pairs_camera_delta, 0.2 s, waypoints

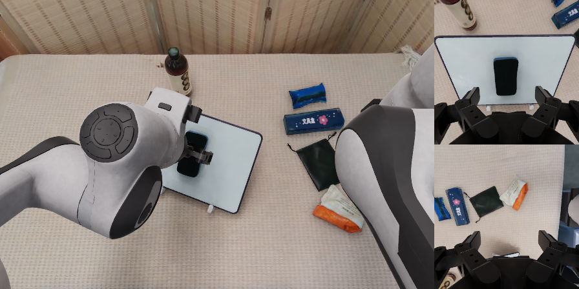R 256 27 562, 4 36 93, -4 93 -36, 85. L -73 7 690, 16 7 99, 93 33 -17, 85. Camera 852, -2 -38 -92

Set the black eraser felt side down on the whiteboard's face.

L: position x=-1 y=+0 z=-1 rotation rx=-0.3 ry=-0.3 rz=-0.2 grip=+1
